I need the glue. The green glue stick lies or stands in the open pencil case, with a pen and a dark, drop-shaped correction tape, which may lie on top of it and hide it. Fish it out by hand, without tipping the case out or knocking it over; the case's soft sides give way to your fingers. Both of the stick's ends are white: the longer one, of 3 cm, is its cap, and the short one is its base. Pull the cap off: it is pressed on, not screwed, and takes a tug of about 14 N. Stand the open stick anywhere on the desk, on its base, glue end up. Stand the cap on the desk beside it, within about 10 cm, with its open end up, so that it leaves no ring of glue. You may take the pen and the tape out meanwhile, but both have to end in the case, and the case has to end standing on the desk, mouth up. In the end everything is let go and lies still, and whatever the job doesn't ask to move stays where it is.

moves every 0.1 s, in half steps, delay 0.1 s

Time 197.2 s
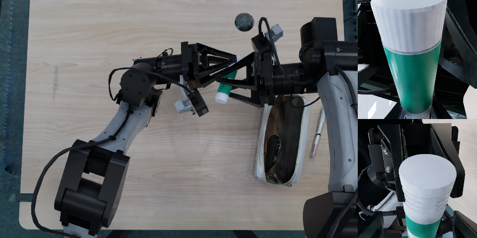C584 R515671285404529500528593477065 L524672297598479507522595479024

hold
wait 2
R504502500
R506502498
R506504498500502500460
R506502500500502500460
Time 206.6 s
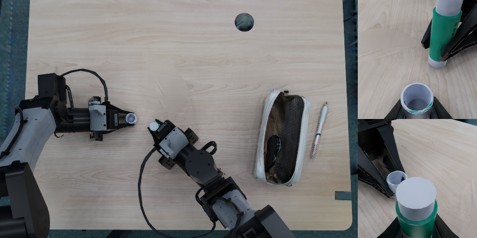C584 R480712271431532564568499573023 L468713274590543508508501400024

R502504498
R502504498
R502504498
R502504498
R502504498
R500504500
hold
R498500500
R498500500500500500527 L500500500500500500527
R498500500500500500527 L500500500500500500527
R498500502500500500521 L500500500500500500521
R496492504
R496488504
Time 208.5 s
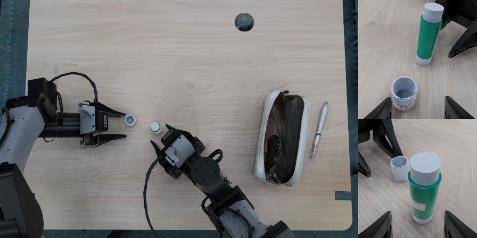C584 R486708263432538563568501573049 L460706270591541504510488401050

R520440495511500507500 L472454526529506506500
R508476501506498502500 L493472517523506506500
R508486501 L499474514516504505500
R506482504506498502500 L499476514514504505500
R506480504506498504500 L499474514514504505500
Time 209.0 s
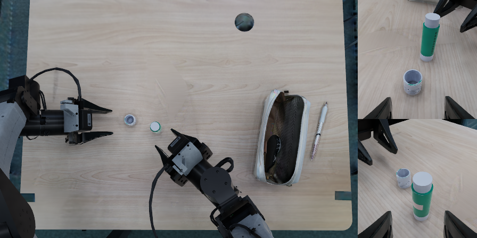C584 R488703263432535564569501573049 L457704272591541506509495401050

R504482502506498502500 L499476514512502503500
R500482502 L501478508508502501500
R498488502 L502484504
R500496502 L502492502
hold
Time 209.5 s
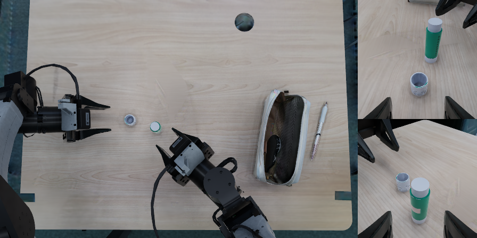C584 R488701263431533564568499574049 L456701273590543508508500400050

hold
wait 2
R524480504492506499496
R551460508484512497500
R577426514482520497489
R586402522482522499491
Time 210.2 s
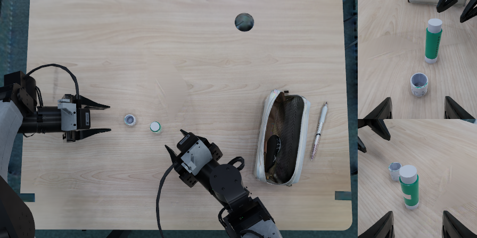C584 R498700262437545564572503569041 L456701273590543507508500400050

R576402528484522503489
R565404533486522505492
R552428526486518503500
R558442524482520501500
R564448525480522499500
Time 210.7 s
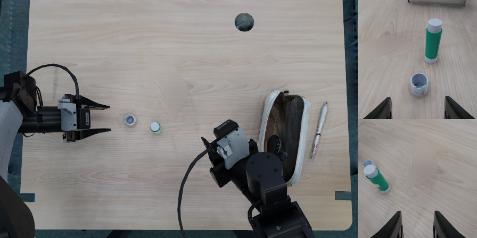C584 R514689264449557564582510556030 L456701273590543507508500400050

R548454525486518501500
R550456524486520501500
R560466522480524497500
R574468525476528496500
R578472530473530494500
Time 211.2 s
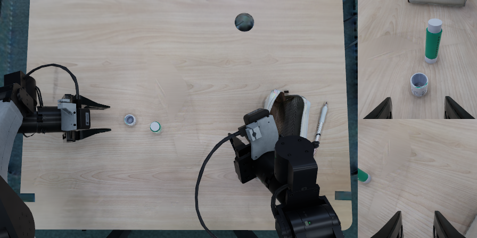C584 R529684265462572559591516539030 L456701273590543507508500400050

R582484530469532492500
R584490530469532490500
R586488530469532490500
R588488530469532490500
R590490529469532488500
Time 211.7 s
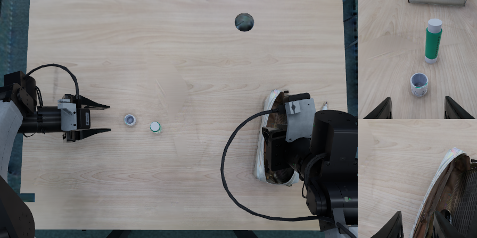C584 R547682266477587544597518516030 L456701273590542508508500400050

R590494529469532488500
R590494527469534486500
R592496525467534486500
R594502525467534484500
R596508525467534484500
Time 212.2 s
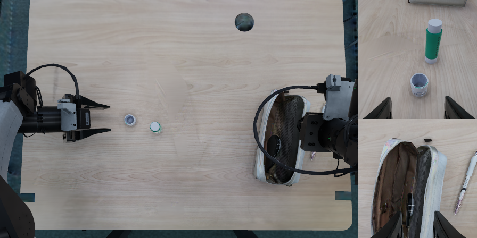C584 R563681268489596527599513494030 L456701273590542508508500400050

R568510521479524488500
R557532518483520489500
R553548514483518491500
R555560512479518492500
R543548509483514493500
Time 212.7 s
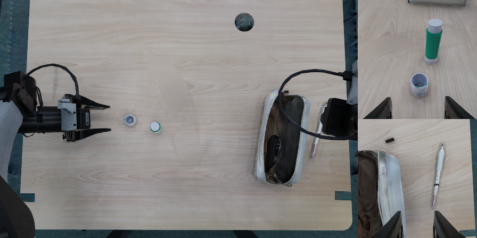C584 R577687270497599512597506478030 L456701273590542508508500400050

R531540510489510493500
R523536512494508494500
R521542512494508494500
R518550505490506497500
R516550499488506497500
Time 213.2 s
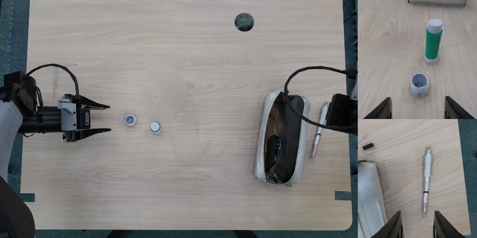C584 R580691272499599511597503475030 L456701273590542508508500400050

R514548493488506497500
R512546493488506499500
R512546493488506499500
R512546493488506499500
R509548491488506499500
